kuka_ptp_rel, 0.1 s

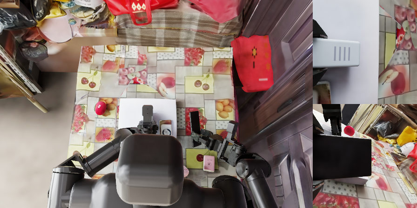R joints 33 -42 2 -110 -64 30 26, 310 -195 150, 50 76 -41, 35 -61 -71, 75. L joints -4 22 -50 -104 71 30 71, 357 41 82, 53 4 -85, 6 -100 -1, 44. Camera 24 -21 1380, 32 2 -95, 7 -100 0

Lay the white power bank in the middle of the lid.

R: GRIP(34.1)
L: PTP_REL {A1 0.06, A2 0.02, A3 0.01, A4 -0.16, A5 0.02, A6 0.03, A7 0.09}
L: GRIP(0.0)
